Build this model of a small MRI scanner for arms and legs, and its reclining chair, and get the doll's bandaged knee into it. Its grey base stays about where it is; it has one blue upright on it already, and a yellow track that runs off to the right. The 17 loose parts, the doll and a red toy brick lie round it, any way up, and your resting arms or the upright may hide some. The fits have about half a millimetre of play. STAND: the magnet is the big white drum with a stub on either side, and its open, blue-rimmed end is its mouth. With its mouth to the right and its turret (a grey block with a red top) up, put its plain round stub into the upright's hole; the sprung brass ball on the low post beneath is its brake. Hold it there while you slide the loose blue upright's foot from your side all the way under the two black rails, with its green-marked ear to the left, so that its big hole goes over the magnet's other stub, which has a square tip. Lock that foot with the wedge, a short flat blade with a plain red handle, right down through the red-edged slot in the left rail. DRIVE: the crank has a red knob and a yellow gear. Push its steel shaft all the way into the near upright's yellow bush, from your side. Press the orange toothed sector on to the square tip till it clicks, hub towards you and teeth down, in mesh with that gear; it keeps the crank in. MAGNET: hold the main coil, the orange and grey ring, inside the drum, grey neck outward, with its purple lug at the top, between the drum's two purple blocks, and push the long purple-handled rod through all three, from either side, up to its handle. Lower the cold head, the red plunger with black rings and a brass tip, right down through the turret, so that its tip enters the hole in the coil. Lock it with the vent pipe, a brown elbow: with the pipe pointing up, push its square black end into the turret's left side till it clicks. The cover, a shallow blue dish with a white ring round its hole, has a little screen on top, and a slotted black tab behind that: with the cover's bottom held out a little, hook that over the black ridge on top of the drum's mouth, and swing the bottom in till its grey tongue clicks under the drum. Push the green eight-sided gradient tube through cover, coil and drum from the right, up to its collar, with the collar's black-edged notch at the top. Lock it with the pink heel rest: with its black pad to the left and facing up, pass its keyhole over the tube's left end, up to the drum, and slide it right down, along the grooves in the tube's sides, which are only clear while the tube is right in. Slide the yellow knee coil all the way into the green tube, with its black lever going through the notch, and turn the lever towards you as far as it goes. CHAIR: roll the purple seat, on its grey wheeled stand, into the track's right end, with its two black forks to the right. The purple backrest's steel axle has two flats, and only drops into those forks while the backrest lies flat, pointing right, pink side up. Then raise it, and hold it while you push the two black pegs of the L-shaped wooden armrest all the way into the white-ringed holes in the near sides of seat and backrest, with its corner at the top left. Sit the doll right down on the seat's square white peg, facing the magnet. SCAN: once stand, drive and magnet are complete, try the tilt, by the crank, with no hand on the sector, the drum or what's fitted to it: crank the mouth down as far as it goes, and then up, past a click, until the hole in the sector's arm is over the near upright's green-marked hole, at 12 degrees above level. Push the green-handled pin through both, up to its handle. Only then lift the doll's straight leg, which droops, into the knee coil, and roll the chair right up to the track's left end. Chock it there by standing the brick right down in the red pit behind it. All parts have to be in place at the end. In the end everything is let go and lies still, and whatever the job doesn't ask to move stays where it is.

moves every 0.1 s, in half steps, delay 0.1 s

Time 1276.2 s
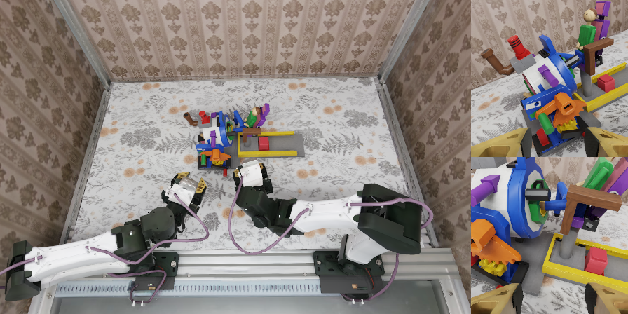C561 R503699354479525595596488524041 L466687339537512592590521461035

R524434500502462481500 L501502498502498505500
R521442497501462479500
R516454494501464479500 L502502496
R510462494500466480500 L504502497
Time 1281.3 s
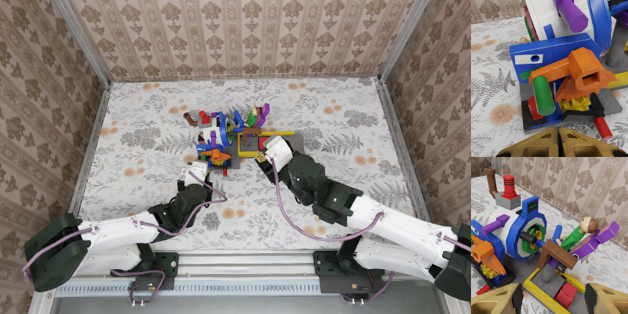C561 R515675354453527584580473553041 L468708355519535592598503479000

L493518497499500493500
L491516496498500495500
L491516496
L491518496
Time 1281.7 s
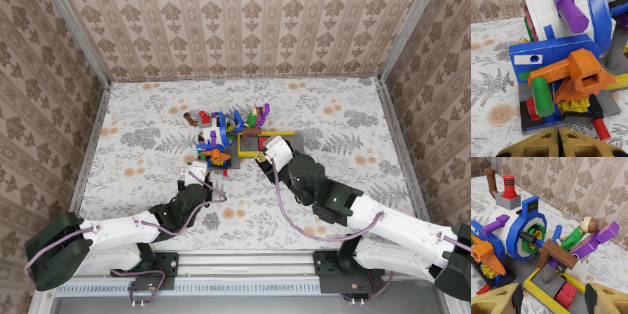C561 R515675354453527584580473553041 L468708355519535592598502479000

L493514497
L498506499
hold
hold
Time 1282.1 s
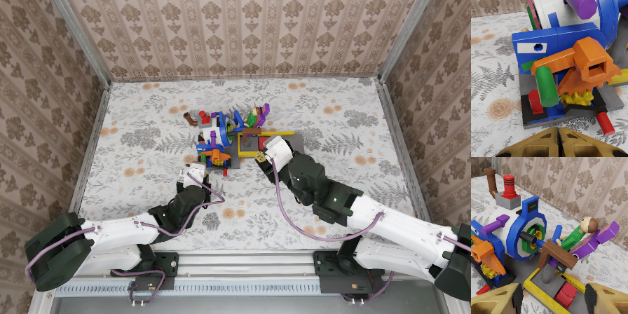C561 R515675354453527584580473553041 L467710354520535591598500479000

hold
hold
hold
L498502508
L499504517
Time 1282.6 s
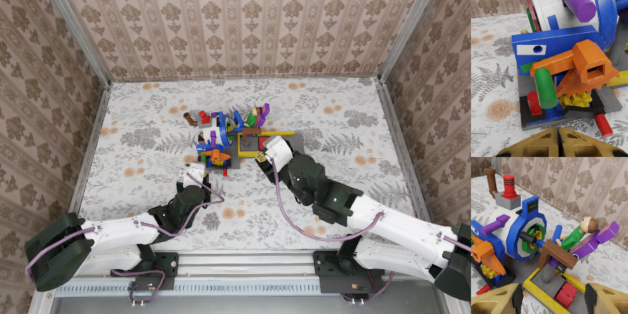C561 R515675354453527584580473553041 L467710355520535592598499479000

L499504521
L503498521
L508492515
L511490514
